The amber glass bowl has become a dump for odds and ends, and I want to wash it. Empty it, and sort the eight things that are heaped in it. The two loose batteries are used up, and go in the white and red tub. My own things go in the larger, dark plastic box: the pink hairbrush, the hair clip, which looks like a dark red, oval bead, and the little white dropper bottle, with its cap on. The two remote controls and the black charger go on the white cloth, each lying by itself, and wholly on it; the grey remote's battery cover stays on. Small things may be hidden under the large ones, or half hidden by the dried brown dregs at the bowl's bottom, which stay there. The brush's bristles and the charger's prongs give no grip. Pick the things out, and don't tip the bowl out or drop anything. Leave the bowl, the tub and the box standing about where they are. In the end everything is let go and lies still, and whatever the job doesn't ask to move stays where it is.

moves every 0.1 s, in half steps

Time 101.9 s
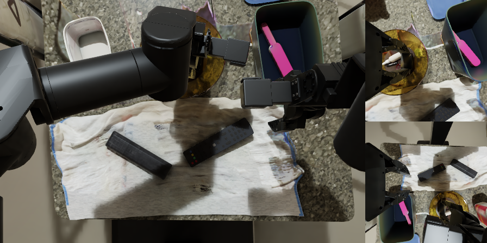C588 R549683265488599493499507600056e615591222 L507712297512599505480507402055e440614250

R514488517502508500500e505506493 L500500500500500500485
L498500498500500500485
L500500500500500500485
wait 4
R516498496 L500470500500496500490
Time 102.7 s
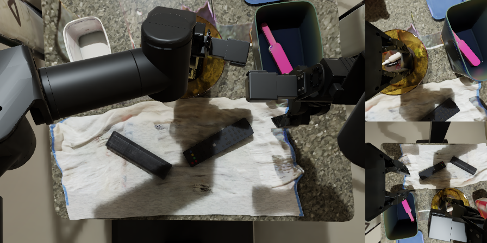C588 R550682266487599493501507600056e616591220 L507711296511599505481507402055e439613250

R531494492 L500440500500492500490
R549490490 L490422481502478498490
R557488490 L477424458502466498490
R538494494 L465452425500466498490
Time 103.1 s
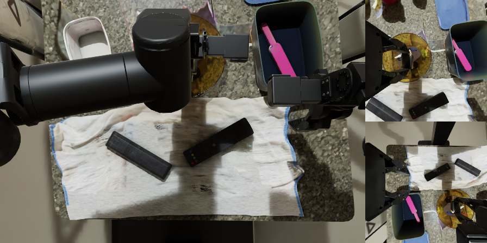C588 R559681264487599493501507600056e621590213 L503698291510599508500508400055e434611250

R514498498 L461478406498468496490
L454496392496470496490
L454492398500470496490
L440484394502462498490e430494482
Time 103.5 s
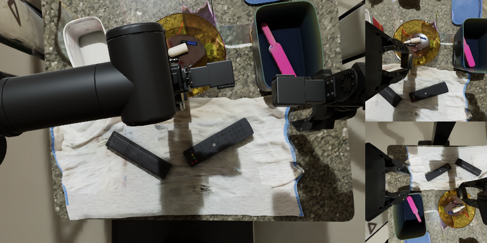C588 R559680264487599493501507600056e622589212 L497698276511599508514506401055e426615247

L428478375502454498490e406494470
L428500375500446496490e397504459
L424528378498438498490e395520447
L431554407496446502490e422532450
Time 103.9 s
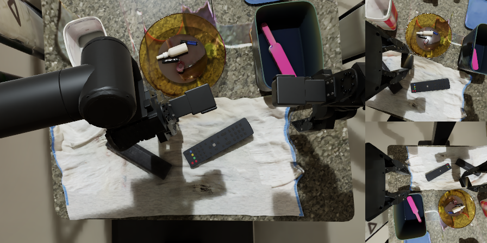C588 R560680264488599493501507600056e622589212 L489700261513598513540507409055e414616243

L447572442495462507490e458538462
L479562470494488505490
L499538494
L500520496498500500514
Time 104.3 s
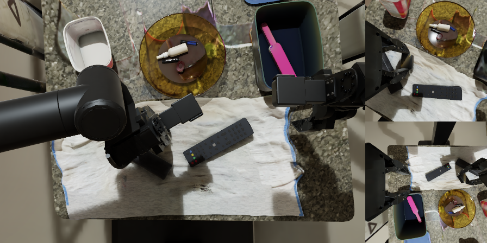C588 R560680264488599493501507600056e622589212 L485710255509599512549506413055e410621238

L500508496498500500513
L500502498500500500511
hold
hold
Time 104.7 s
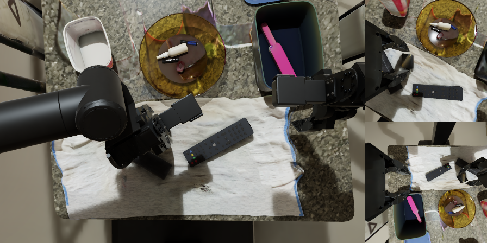C588 R560680264488599493501507600056e621589213 L485711255509599512549506413066e410621238

hold
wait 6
R472506515504492498500 L500468500
R445512530508484495500 L498436500
R416520544511478495500 L470424515
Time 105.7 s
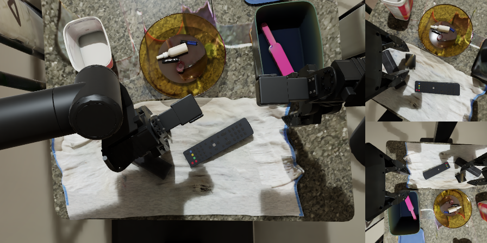C588 R552682268490599497494503600056e617590220 L483703254509599511549505413066e407618238

R405522553513476494500 L441426529
R399522554513472492495 L415442534
R402522555511474493495 L407456535
R405524551511474491495 L401464535
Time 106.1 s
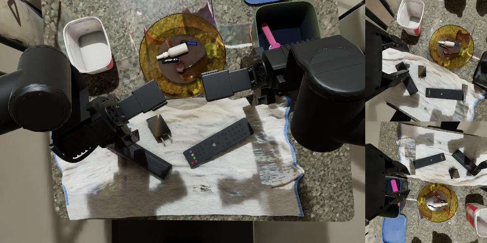C588 R533686280495600505475494597052e601592236 L466693260509599511549505413066e395609233

R407524551511476491500 L403462535e437450459
R409522546509476491500e411520552 L403462533e441446454
R413522546509476491500e412520542 L399460533
R414522542507478491500 L401462531
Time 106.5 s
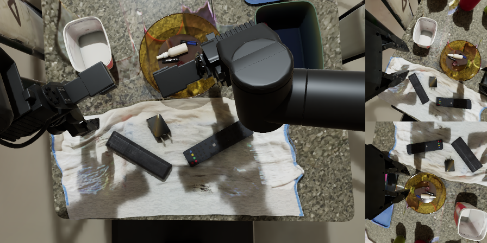C588 R515690290500599512458489590050e583595246 L446687266509599511549505413066e384601223

R418520543507480491500 L403460533
R421520545509480491494 L444474518
R421520545509480489494 L483490508e491474491
R452514523503488494500 Le498480502
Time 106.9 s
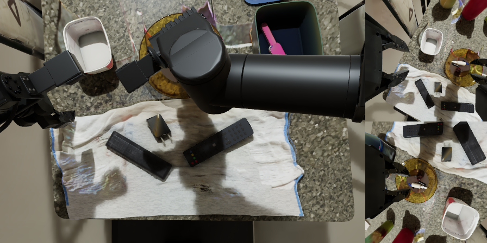C588 R499693298504598518445488583046e566596251 L436683269509599512549506413066e379596217

R485506506 L496498502
R504504500
R502504498
hold
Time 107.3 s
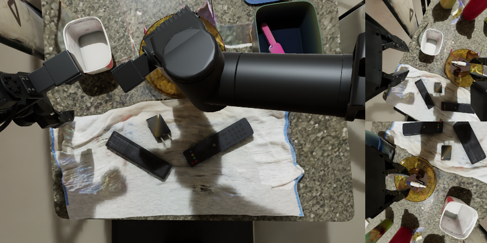C588 R499693299505598518445488582045e564596251 L436683269509599512549506413066e379595217

hold
hold
hold
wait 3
R507528511502510498495
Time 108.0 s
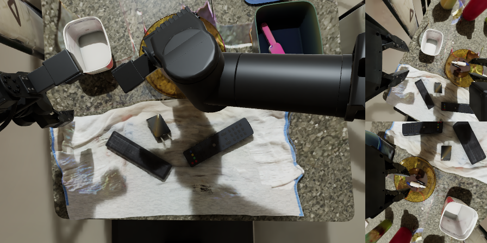C588 R499694300505598518446487583044e564597251 L436683269509599512549506413066e379595217

R514558521504518496495
R510574513502516496495
R503572508500510496500
R500552504
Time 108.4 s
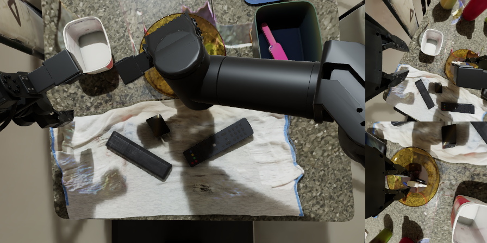C588 R501707303510598519454488588039e558605250 L436683269509599512549506413066e379595217

R498536500e495536491
R498516502e503528494
R495510494
R498500500500500502470
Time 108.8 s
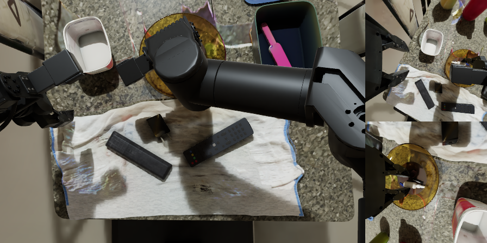C588 R501711302510598518454488588039e557610249 L436683269509599512549506413066e379595217

R498498502500500502470
R498498502500500502478
R498498500500500500487
R498498502500500500488
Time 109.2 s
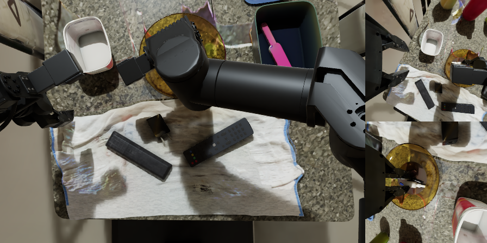C588 R501711303509598518454488588022e558610249 L436683269509599512549506413066e379595217

R498498502500500500488
hold
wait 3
R500470500
R500442500
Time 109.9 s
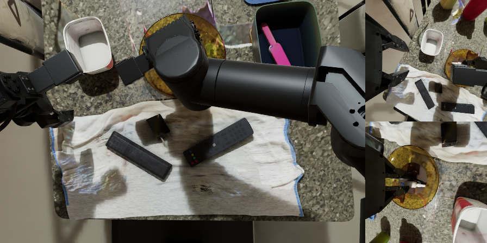C588 R501709302510598518454489588022e558609249 L436683269509599512549506413066e379595217

R515416506496502504490
R531406509495506507490
R570430518496506504490 Le500482502
R595460518496504504490 Le500478502
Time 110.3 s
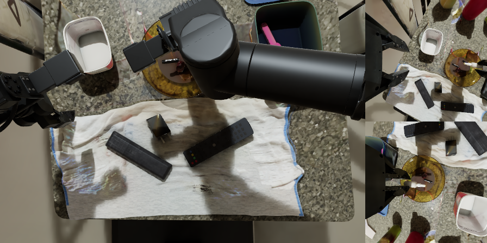C588 R509693304507599514456490589021e570599250 L436683269509599512549506413066e379594217

R614480515494508503490e596490477 L496498502
R614482515492508503490e589494472
R608482514492506505490
R612482516494506505490
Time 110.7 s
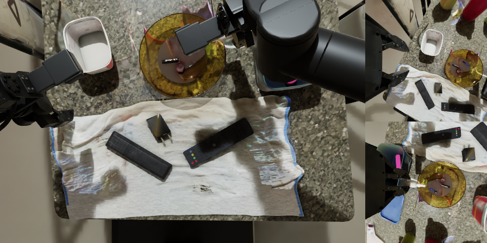C588 R531689307505599509459493591021e587596244 L436683269509599512549506413066e380593219

R613478518494506505490 L532508513498506502495
R613480518494508503490 L562514529496512504495e550486571
R613480520494508503490 L589520540496518504488e577484594
R613480518494508503490 L594522548497518506490
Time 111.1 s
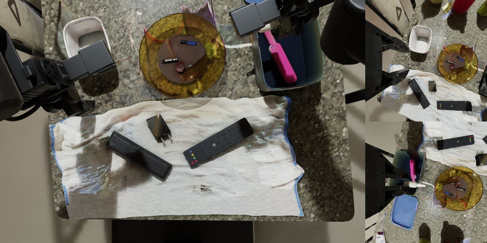C588 R550685310502600505462496592021e598594239 L447685274508599509543505410061e388591230

R600510515494508503490 L600522549495518507486
R584538511492508505490e515528486 L600522549495518509490
R546576501492506503490e496546498 L593524544495518509487
R518596498496506500490 L589524542495518507491
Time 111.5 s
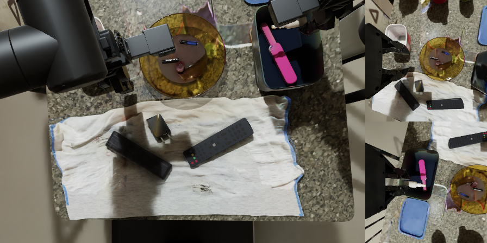C588 R566693313500600502467498594021e600598236 L471690285504600504528503404044e413592247

R495590492 L586522545496516504488e611482542
R499574492 L581518543497516506491e612482532
R503554494 L574518548497516508488
R503544494 L580518545497514506491
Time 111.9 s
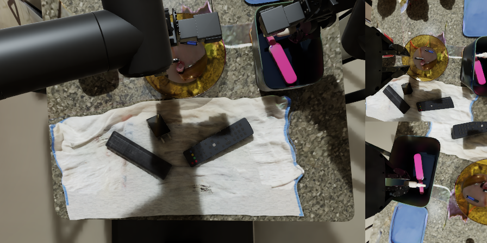C588 R566706313500600501467499595021e596605238 L489694293501600500516499401031e434590253

R504524496498500500514 L542512530498508504494
R504512496498500500511 L508504513
R502504498500500500509 L489502507
R500504496 L494500503
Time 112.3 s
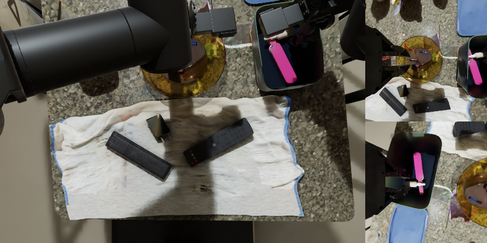C588 R566708313500600501467499594031e596606238 L493695295500600499514499401027e441590254

R500504496 L494500503
R504504496 L496498502
R504502498 L496498502
hold
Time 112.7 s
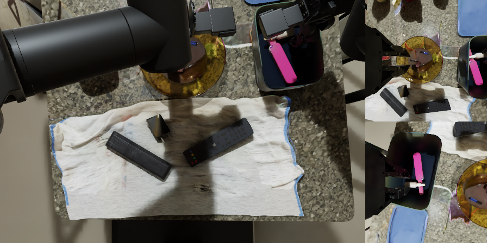C588 R566708312500600501467499594032e596606238 L492695295500600499514499401027e441591254

hold
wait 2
R500476500 L500532502
R498450500 L500562502502502498500
R498420504 L498576496
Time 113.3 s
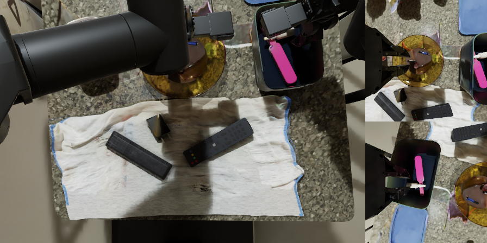C588 R567702311500600500467501594032e598603237 L493702296501600501513500401027e442595254

R497404506 L498572496
R509404507502514502500 L500554498e505552493
R521408504502528502500 L500538496e501544494
R538432498502544500500 L505518493
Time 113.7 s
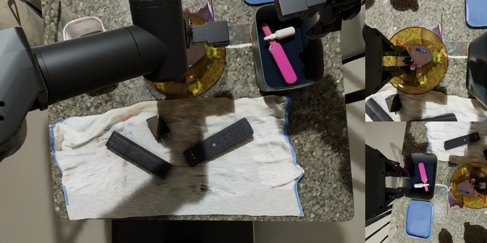C588 R570686311500600500482500598032e603596234 L492712296501600500513500401027e443603253

R546454497502556500500 L502506498
R528478495502534502500e513504489 L502500500500500500473
R504488502502508502500e505508493 L502500500500500500473
R496498498 L502500500500500500482
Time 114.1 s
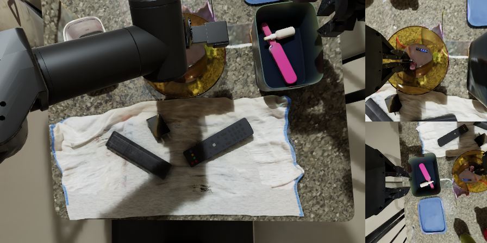C588 R575681310500600501502499600032e606595232 L492712296501600500513500401009e443603252

L504500500500500500492
L502500500500500500492
L500500500500500500492
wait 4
L500470500
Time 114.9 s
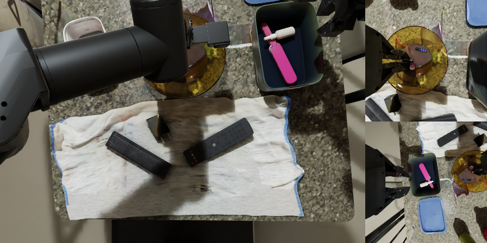C588 R575681310500600501502499600032e606595232 L492712295500600500513500401009e442602253

L500438500
L485410506
L467404508
R471506493498492500500 L427428512502498500492e423458495
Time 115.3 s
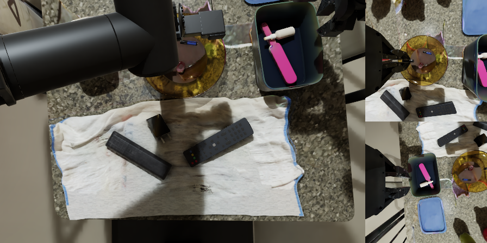C588 R574681310500600501501499600032e606596232 L487696296501600500513500401009e434593253

R442510486498486502500 L403456513e408472486
R411516478496478504500 L386474509
R403520475496476504500 L390474508500498500492
R394522474497474506500 L386474509
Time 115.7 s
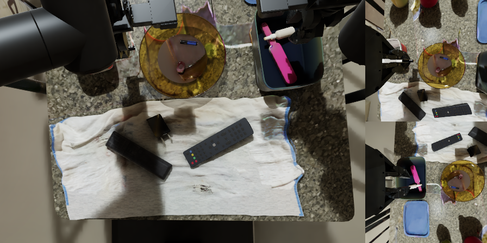C588 R557684307497600499486501599032e601597235 L465690298501600500515500401009e417588249

R394522472497474506500 L386474511
R398522471496474504505 L398500509
R398520473498474504505 L412526508500498502492
R403520475498476504506e462528518 L451566497e479544490
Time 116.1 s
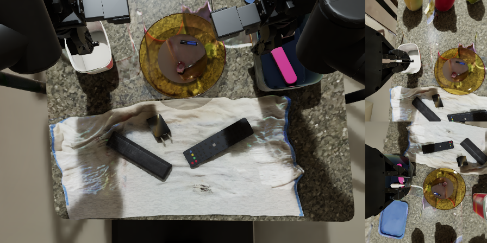C588 R537688302494600497469501595036e594600240 L446691300500600501516501401009e406586244

R404520472496476504500e460530519 L482594498e500566500
R406520472497478506500 L503594490
R411518478499478506500 L502578496
R413516482499478506500 L502554500
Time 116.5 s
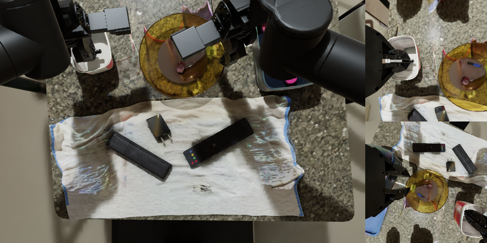C588 R520691297492599494455502590038e587604243 L445707300500600500516500401009e407596244

R415516481499480506500 L502542498
R417518479500480504500 L502520502500500500514
R417518479500480504500 L502508500500500500511
R450512485498488502500 L502500502502500500508
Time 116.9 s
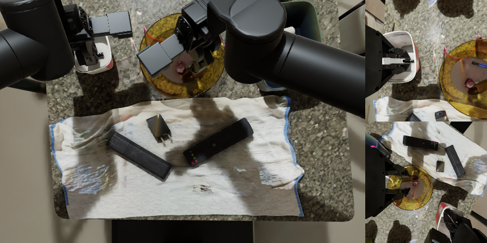C588 R502694293489599492443500582038e577607246 L445712299500600500516500401017e408599244

R487506495
R504502502
hold
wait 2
R498532496500506500500 L502476500
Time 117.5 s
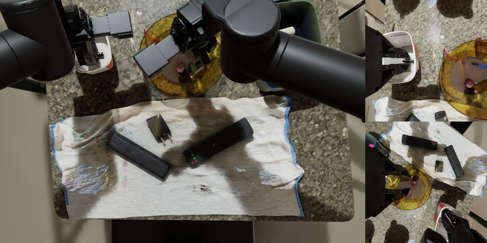C588 R500695293488599492442500582038e575608247 L445711299500600500516500401018e408598244

R491562491500512502500 L502452500
R492578485500510500500 L500424504
R497574488 L500412504
R499554494 L495404507
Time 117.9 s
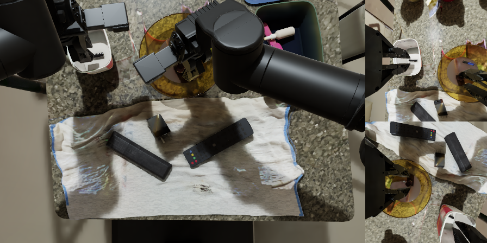C588 R499708291488599493447499585038e572614245 L445697299500600500516500401018e404591243

R500538498 L491404505
R500518500 L462422500
R500508500 L435442491e447472460
R500502500500500500473 L449472492e463490472
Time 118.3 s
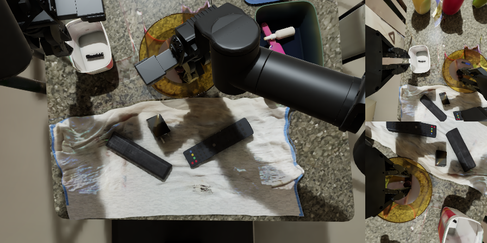C588 R499712291488599493447500585035e571616245 L437683298500600501516501401018e397583238

R500502500500500500473 L488492497
R500502500500500500480
R500502500500500500490
R500502500500500500490
R500502500500500500490
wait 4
R500470500500502500490
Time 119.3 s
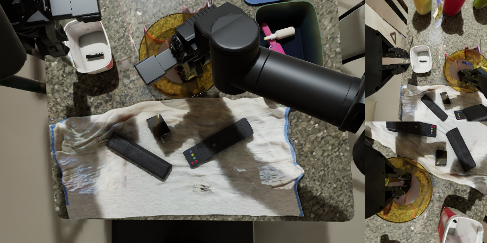C588 R499711291488599493447500585023e572616245 L436682298500600501516501401018e396583237

R500438500500504500490
R517406508502510500490
R538396512504514498490
R574426516504514498490
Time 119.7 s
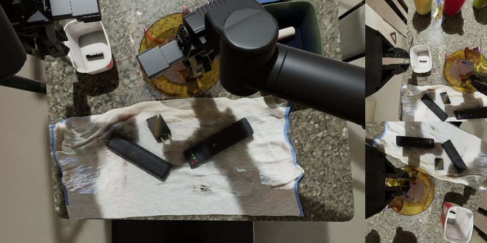C588 R505696291489599494453500588023e579609245 L436682298500600501516501401018e396583237

R599456517502512498490
R618474515500516496490
R614474515502514498490
R614474515502514498490e574490458 L528506503502504500500
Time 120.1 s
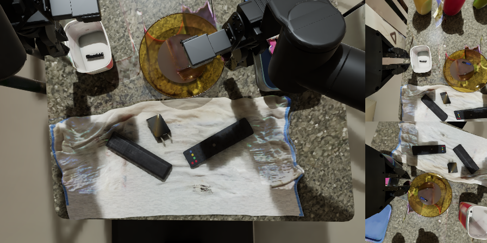C588 R528691294491600495462501593023e594605239 L437683298500600501516501401018e397583238

R616474515502514498490e568490456 L557510504506506499500
R612478512502514498490 L587516504508510499500
R616476513502514498490 L601518505510512499500
R614474515504514498490 L609520504510514499500
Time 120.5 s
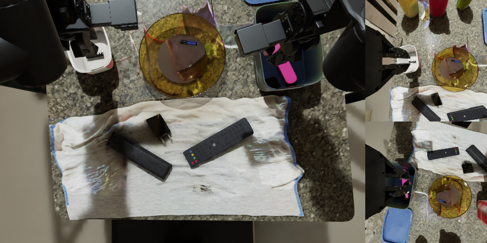C588 R551688296493600497471501596023e606602231 L454686300500600507509507401018e405586243

R617474517504516498490 L607520504510512499500
R600502515504516496490 L603520505510512499500e557540528
R586528515504518496490 L599518505510510499500e559540524
R545568503500512498490 L597518505508510499500
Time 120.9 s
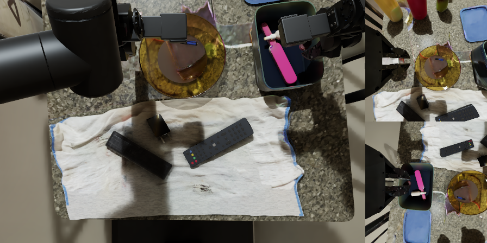C588 R570691300495600501482499598023e611602225 L474689301501599515501515401018e417593249

R518594498498508500490 L593518506508510499500
R497592492e480550504 L587516508510510499500
R497576494e482544502 L585516505508508499500
R496554498 L585516507508508501500
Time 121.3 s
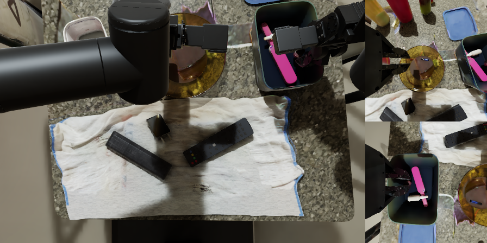C588 R571708299495600500484500599023e608610226 L492693302503598521494521402018e430597252

R498538500 L585516507510510501500
R500516502500500500514 L551510502506506501500
R498504500500498500511 L514504500
R498498502502498500508 L496500504
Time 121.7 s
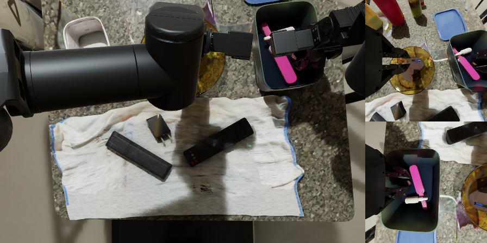C588 R571712299495600500484500599031e607612226 L501694303503597524490524403018e438599253

hold
hold
hold
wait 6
R500474500 L503530508
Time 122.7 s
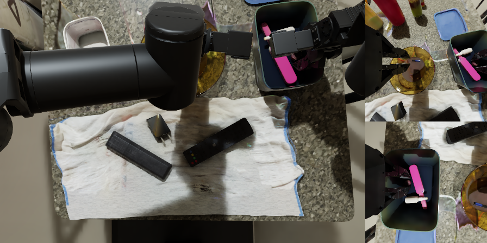C588 R571711299495600500484499599032e607611226 L501694303503597524490524403018e438600253

R500450500 L504560514500498498500
R498422504 L501576512
R497408506 L499572512
R501402508502504500500 L501554508
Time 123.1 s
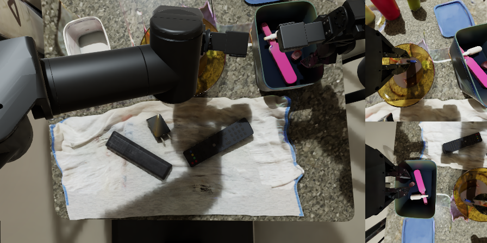C588 R571696298496600499484500599032e611605224 L502708307503597524491524403018e442607252

R505402506 L498538504
R532418498502520502500 L500518502e499522494
R562436493500538502500 L498508500e495518494
R546468495500526500500 L502504496498500498482
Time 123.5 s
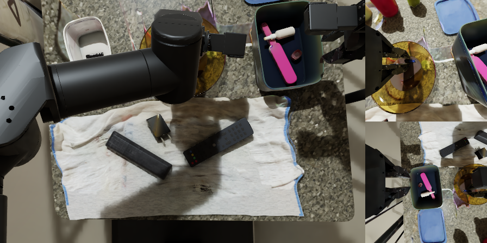C588 R579682297496600499501501600032e616600220 L502711307503597524491524403015e443611251

R510488503502506500500 L502500498500500498482
R496498502 L502500500500500498488
L502500500500500500492
L502500500500500500492
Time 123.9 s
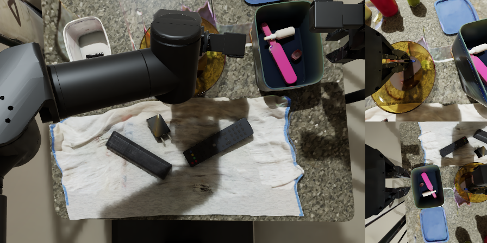C588 R579681297496600500502501600032e616599220 L502711307503597524491524403009e443611250

L500500500500500500492
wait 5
L500470500
L500442500498500500492
L480420504494500499492
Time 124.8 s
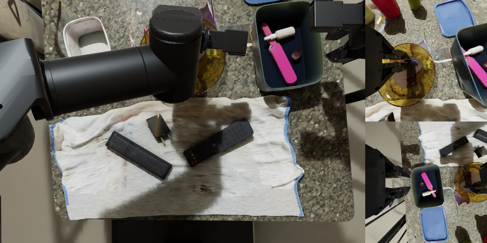C588 R579681297495600500502500600032e616599220 L501705306503598521491522403009e440607251

L456416503492498499492
L420438505492496501492
L405462499492496501492
L391476494492496501492e410480484
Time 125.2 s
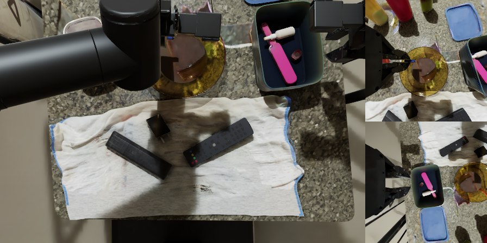C588 R579681297495600500502500600032e616599220 L485694306503599515494515401009e426598251

L392476492492498501492e411480478
L394476492492498501492
L393476496492498501492
L391478494490496501492
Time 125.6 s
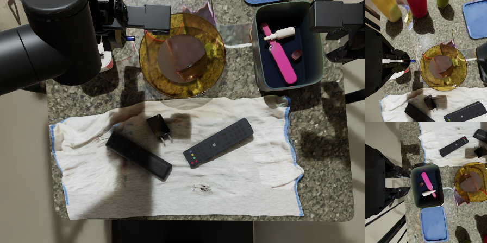C588 R579681297495600500502500600032e616599220 L463690304502600508496508400009e410593246

L389476494492496503492
L399496495492496503492
L411518496490496501492
L447558496490498501492
